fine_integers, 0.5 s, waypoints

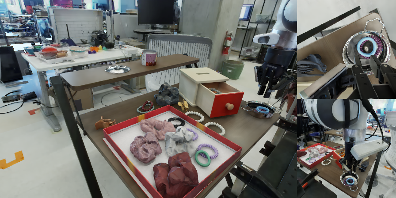R 469 -270 81, 0 1 -100, -93 38 0, 23. Camera 278 428 336, 69 -55 -46, -61 -79 4
46899,-27023,8083,-17512,26061,82,2318

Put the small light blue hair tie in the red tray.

46565,-27796,5599,-13246,28516,52,2299
